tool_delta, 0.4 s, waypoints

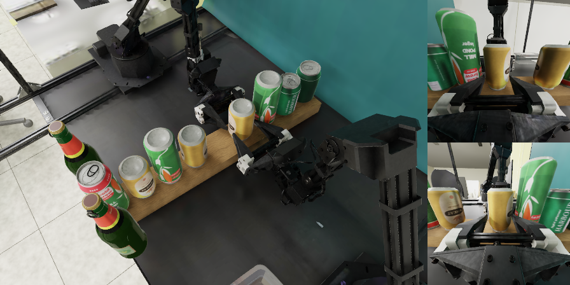R 66 615 448, -56 -14 82, 83 -1 56, 63. L 39 622 487, 53 -12 -84, -84 0 -54, 63. Camera 699, -3 83 55, 100 3 0

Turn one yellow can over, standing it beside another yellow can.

R496499504500499501487 L501499506500502501487
